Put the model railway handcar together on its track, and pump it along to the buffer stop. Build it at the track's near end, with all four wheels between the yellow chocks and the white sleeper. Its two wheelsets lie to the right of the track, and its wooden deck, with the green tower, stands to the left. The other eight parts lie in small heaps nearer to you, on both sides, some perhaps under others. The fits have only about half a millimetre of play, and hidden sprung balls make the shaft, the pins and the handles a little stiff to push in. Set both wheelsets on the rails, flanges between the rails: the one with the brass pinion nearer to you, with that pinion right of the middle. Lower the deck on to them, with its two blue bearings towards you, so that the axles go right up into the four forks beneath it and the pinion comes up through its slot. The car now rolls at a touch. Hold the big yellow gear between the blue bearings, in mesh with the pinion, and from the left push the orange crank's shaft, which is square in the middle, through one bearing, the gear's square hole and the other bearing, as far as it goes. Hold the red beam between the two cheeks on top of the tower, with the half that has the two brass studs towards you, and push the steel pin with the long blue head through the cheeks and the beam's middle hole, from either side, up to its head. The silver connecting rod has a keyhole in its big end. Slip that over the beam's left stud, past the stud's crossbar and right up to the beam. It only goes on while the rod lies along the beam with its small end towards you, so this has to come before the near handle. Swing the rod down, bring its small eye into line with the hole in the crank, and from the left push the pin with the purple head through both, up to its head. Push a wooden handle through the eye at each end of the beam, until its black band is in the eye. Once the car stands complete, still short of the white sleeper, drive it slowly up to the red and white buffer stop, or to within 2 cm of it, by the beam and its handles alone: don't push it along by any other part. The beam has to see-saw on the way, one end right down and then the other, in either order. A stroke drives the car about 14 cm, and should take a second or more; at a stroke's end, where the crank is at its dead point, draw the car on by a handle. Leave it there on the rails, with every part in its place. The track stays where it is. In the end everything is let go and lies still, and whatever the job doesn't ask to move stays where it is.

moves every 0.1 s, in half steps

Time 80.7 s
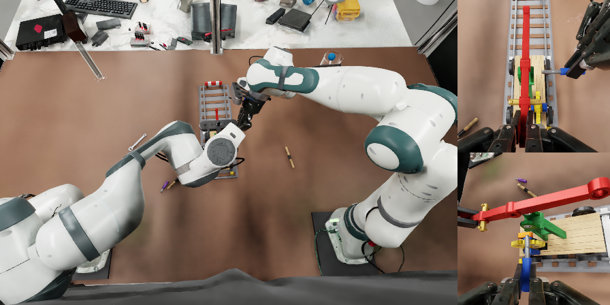C566 R514732373461581456492545589011e604621318 L497725353497589545600500508010e410629254

hold
hold
L497504500
L497504500
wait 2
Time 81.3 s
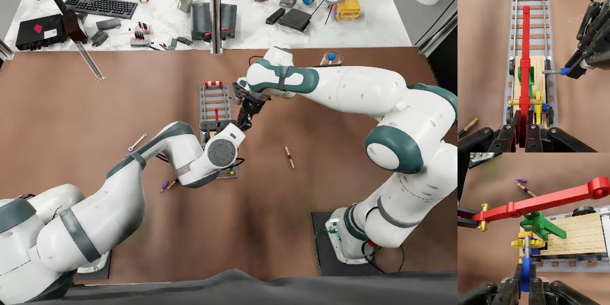C566 R514732373460581456492545589011e604621318 L497725353496589545600500508010e410630253

hold
hold
R496500498 L500510500
R492500499498502501490 L498518501
R487502500 L500524503
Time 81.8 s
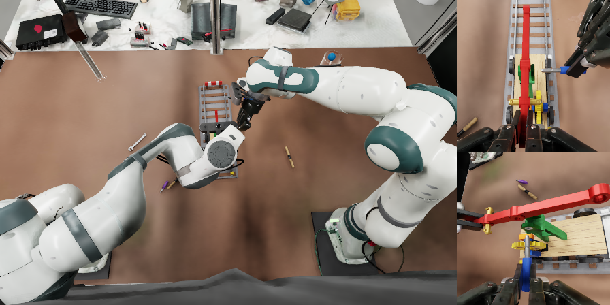C566 R513732373460580456492545589011e604621317 L497728353496589545600500508010e411630253

R487502500 L501520504501498502490
R490504500 L503516500
R494502502 L502514499
L500514500
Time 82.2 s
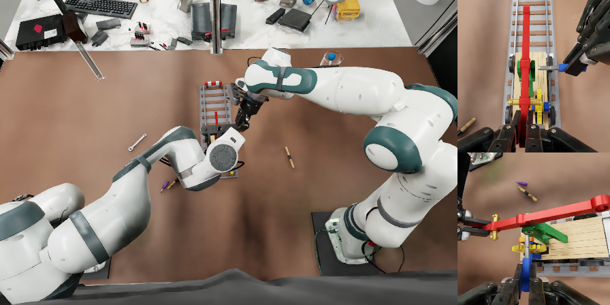C566 R512732372460580456493545589011e603622318 L497731353495589546600501509010e413632253

L500514503
L501516502
L500516500
L500510500
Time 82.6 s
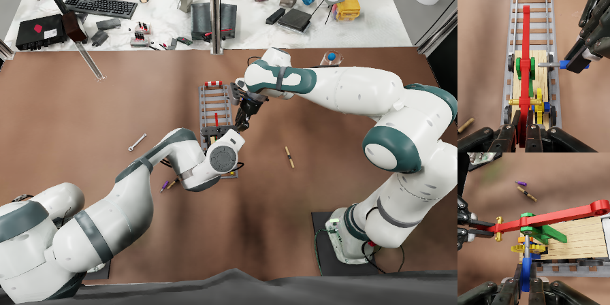C566 R512732373460580456493545589011e603622318 L497734353495589546600501509010e414633253

hold
hold
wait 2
R493500500 L501500502
R487498500 L502500503
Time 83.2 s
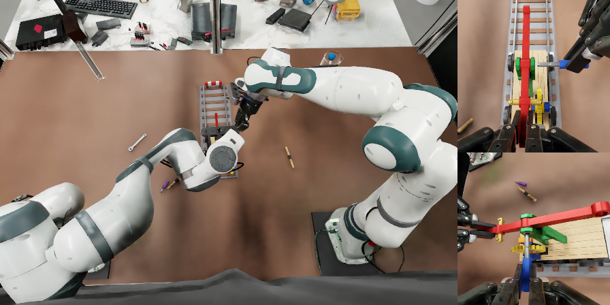C566 R511732373460580456493545589011e602622318 L497734354495589546600501509010e414633253

R482498499
R483500498
R483498501
R482498499
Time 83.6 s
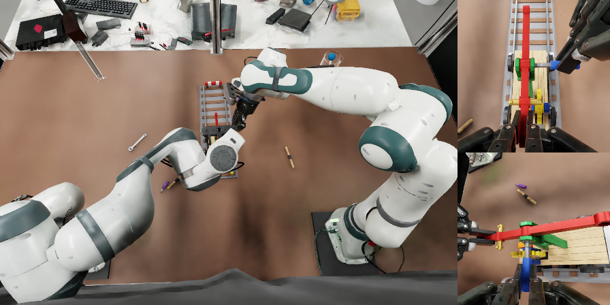C566 R508733373460580456493546589011e601623319 L497734354495589546600501509010e414633253

R482498499
R480498497
R483498498
R486498498
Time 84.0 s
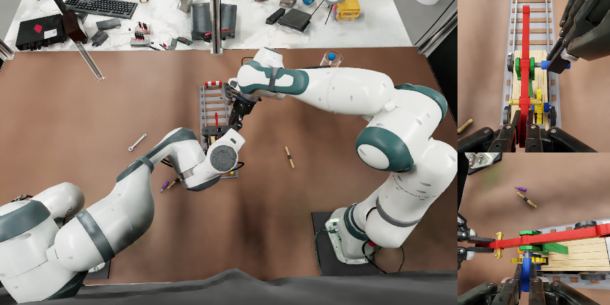C566 R505732372460580456493546589011e599624319 L497734354495589546600501509010e414633253

R489498498
R489498498
R489498498
R486498498
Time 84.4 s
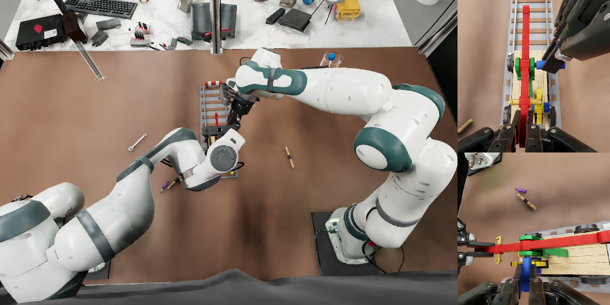C566 R503732372460580456493546589011e599624319 L497734354495589546600501509010e414633253

R492498499
R494498499
R496498498
R496498498
R497498500
R497498500
R496498498
R497498500
R497498500
R497498500
R497498500
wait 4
R497498500500500503518
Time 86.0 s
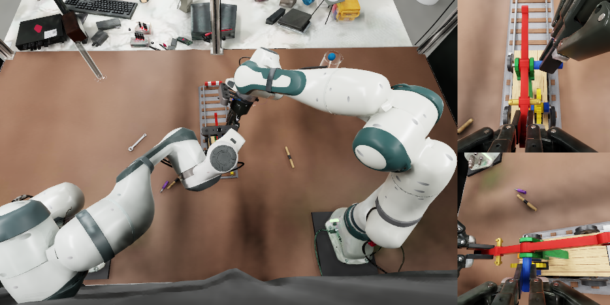C566 R503732372460580456493545589011e598624320 L497734354495589546600501509010e414633253

R497498500500500503518
R497498500500500503518
R508504501500498497510
R510506503 L496500498
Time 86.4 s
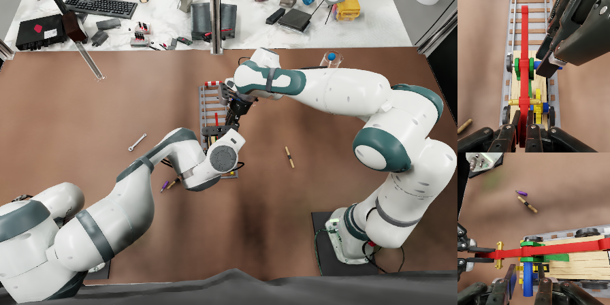C566 R502732372459580456492546589029e598624320 L498734354496589546600501508010e414633253

R506502501
hold
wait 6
R517478509
R536456521
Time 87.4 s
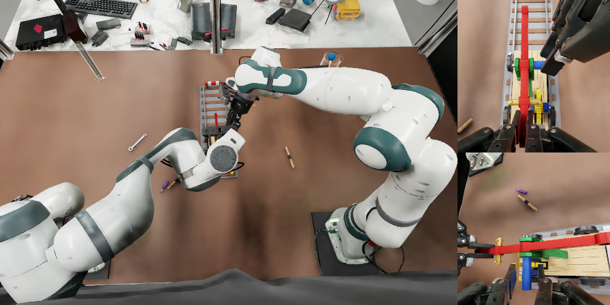C566 R503732373460580455492546589029e599624320 L497734354495589546600501509010e414633253

R550446522502502499500
R549454515502504496500
R546486501503508488500
R545502496504512482500
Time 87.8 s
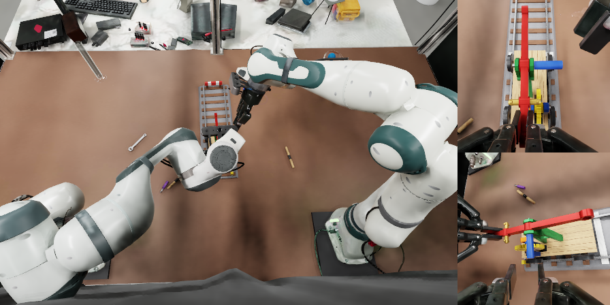C566 R514723377462583458498545589029e606620316 L497734354495589546600501509010e414633253

R547518492509516476500
R543526487511518472500
R545532483513520470500
R545532486514522472500
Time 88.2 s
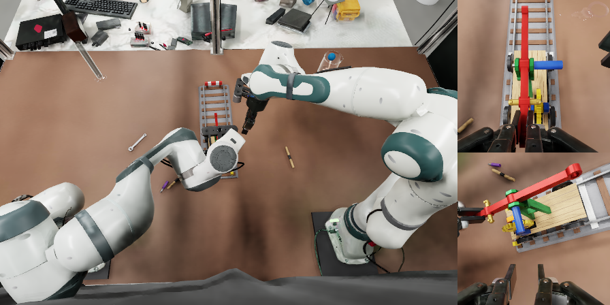C566 R524729375475592468519536591029e609617311 L497734354495589546600501509010e414633253

R549532488515524474500
R548532487513524475500
R548534487515524476500
R552534488517526479500
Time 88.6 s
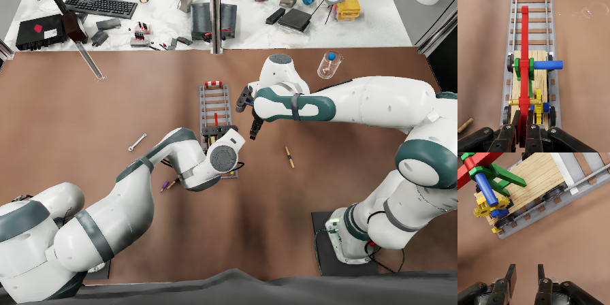C566 R533736373488597481540522589029e614615307 L497734354495589546600501509010e414633253

R552534486518526481500
R552534483519528483500
R552536486520528487500
R552536486522528489500
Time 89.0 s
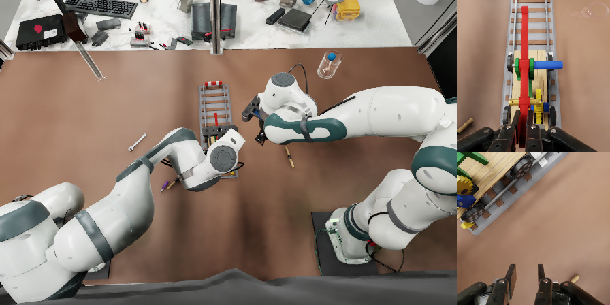C566 R544743370498600496559505580029e619613303 L497734354495589546600501509010e414633253

R555538483522530493500
R554536484522530496500
R555538483523530500500
R558538486522530503500
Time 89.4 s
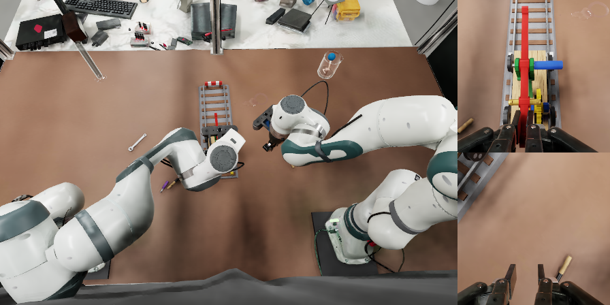C566 R556751368501599511576492565029e624612300 L497734354495589546600501509010e414633253

R555538486522530506500
R555540483520530510500
R552538483521528514500
R552538483521526517500
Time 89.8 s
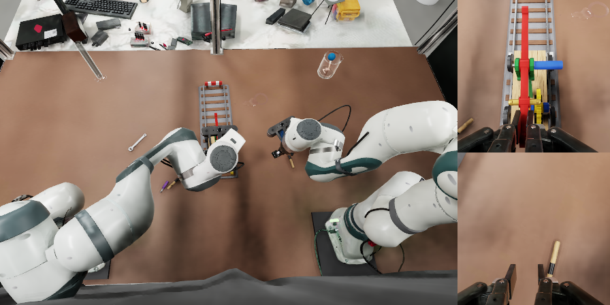C566 R567759365498597525589490545029e627612299 L497734354495589546600501509010e414633253

R530520490513516510500
R525518493510514510500
R522520493511516512500
R533528487511516514500
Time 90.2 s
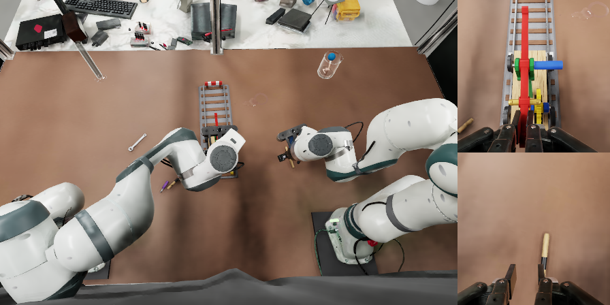C566 R573763363495594533594493535029e626612300 L497734354495589546600501509010e414633253

R523518490506510511500
R511512494506508508500
R510512493506508508500
R514514492506508508500
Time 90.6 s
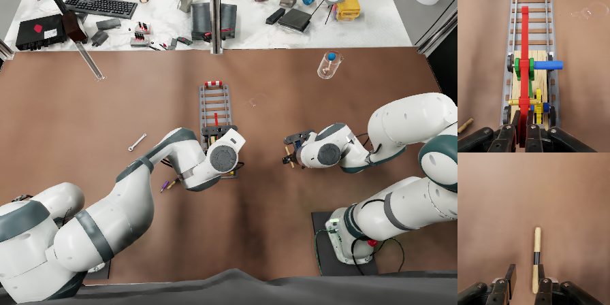C566 R577766362492592538596497528029e625613303 L497734354495589546600501509010e414633253

R512510496503506508500
R509510496502506506500
R508508494502506506500
R508510491502506506500
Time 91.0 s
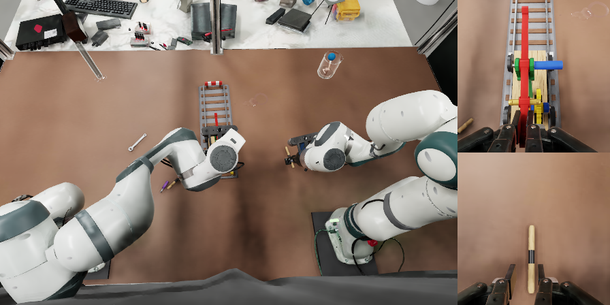C566 R579768362490591540597500524029e624613305 L497734354495589546600501509010e414633253

R508508494504504505500
R504504495
R499502496
R499500496
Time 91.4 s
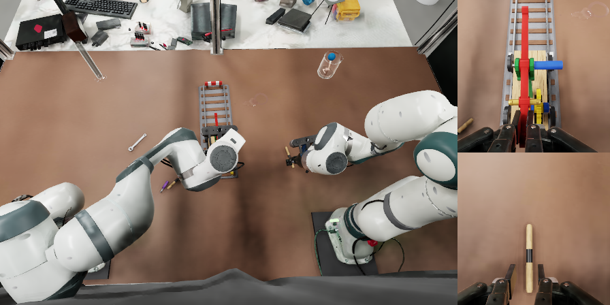C566 R580768362489590542597501523029e624613305 L497734354495589546600501509010e414633253

R499500496
R499500496
R499500496
R499500496
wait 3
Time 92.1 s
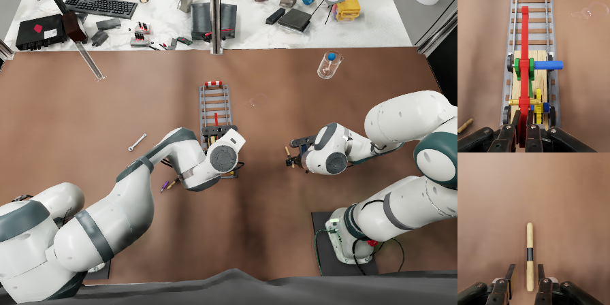C566 R580769361489590541597502523029e623613306 L497734354495589546600501509010e414633253

hold
R502516503
R502528506
R499528506
R493522508
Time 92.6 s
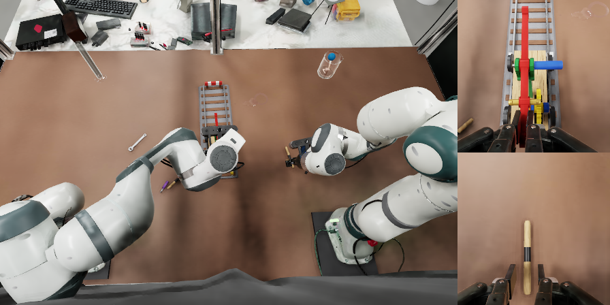C566 R580773362489590541597501523029e620615310 L497734354495589546600501509010e414633253

R496516505
R501520504
R497516502
R495512504
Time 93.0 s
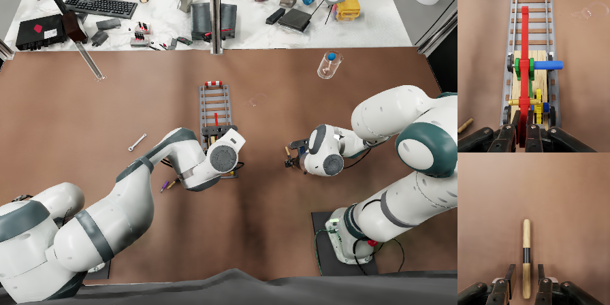C566 R581775363489590541597501523029e618616313 L497734354495589546600501509010e414633253

R497514502
R498518504
R498514504
R498508504
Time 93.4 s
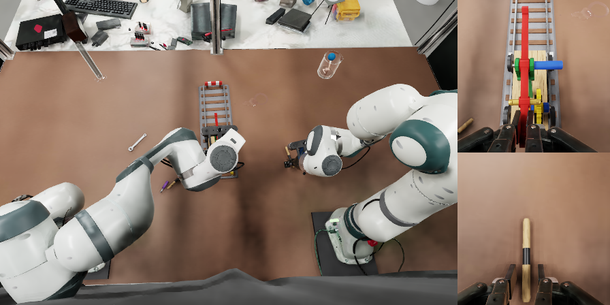C566 R580778363489590541597501523029e616617315 L497734354495589546600501509010e414633253

R498504501498500501470
R497504500498500501470
R497504500498498501473
R498502501500498500483
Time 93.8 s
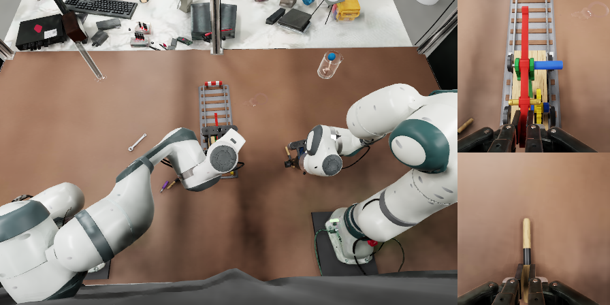C566 R580778363489590541597502523009e616617316 L497734354495589546600501509010e414633253

R498504501500500500490
R498504501500500500490
R498502501500500500490
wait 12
R497464502498498497490
